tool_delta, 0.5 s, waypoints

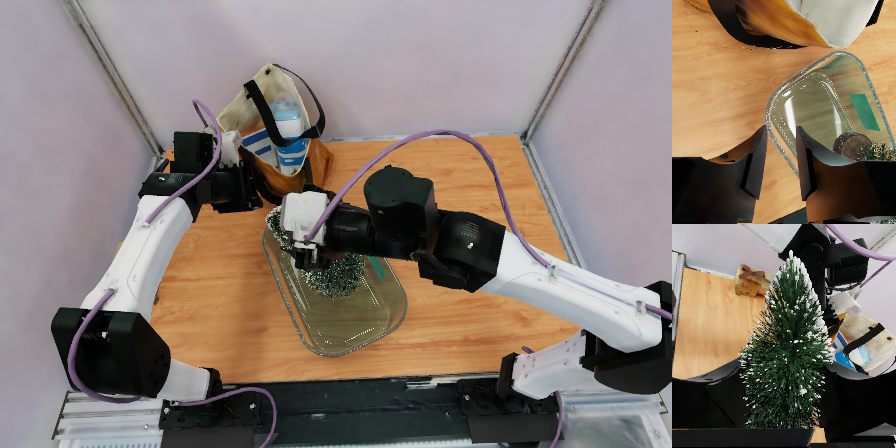R -77 479 309, -94 23 25, 11 -49 87, 55. L -192 659 494, 32 72 62, 94 -30 -13, 30. Camera 872, -1 83 55, 100 2 0

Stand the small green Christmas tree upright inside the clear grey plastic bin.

R440477527487507495460 L500500500500500500501
